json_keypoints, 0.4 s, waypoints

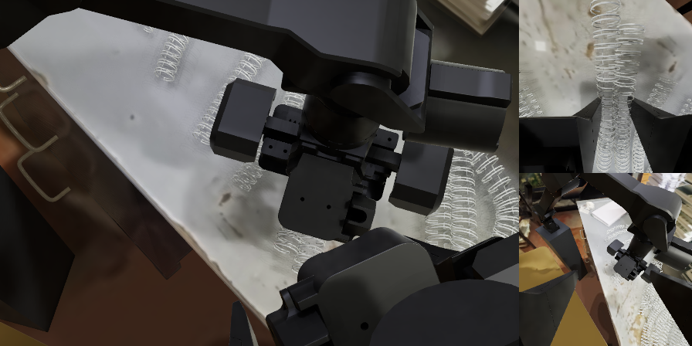R 138 -79 278, 30 70 -65, 92 -38 1, 86. L 265 10 28, -3 3 -100, -44 90 4, 28. Camera 45 -119 714, 25 23 -94, 68 -74 0
{"right": {"points": [102.3, -162.6, 355.8, 89.4, -58.5, 277.0, 187.3, -99.3, 278.4]}, "left": {"points": [268.5, 5.9, 148.1, 254.3, 31.0, 29.2, 275.3, -11.8, 27.2]}}

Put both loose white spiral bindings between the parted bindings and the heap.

{"right": {"points": [102.3, -162.6, 355.9, 89.4, -58.4, 277.1, 187.2, -99.2, 278.5]}, "left": {"points": [268.2, 5.9, 140.4, 255.3, 28.7, 21.3, 274.3, -9.5, 19.6]}}
